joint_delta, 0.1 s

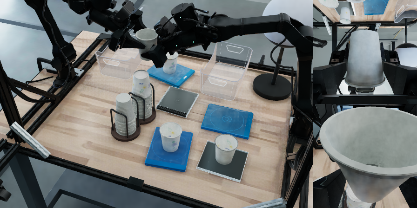R joints 9 104 91 -16 9 6, -60 74 282, 2 88 -47, 100 -3 0, 58. L joints -14 66 58 -12 -12 -5, -60 81 317, -2 -94 -34, 100 -2 0, 65. Camera -977 -293 917, 70 26 -66, 34 -94 0

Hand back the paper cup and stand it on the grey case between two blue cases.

R500500500500500500498 L500500500499500500514
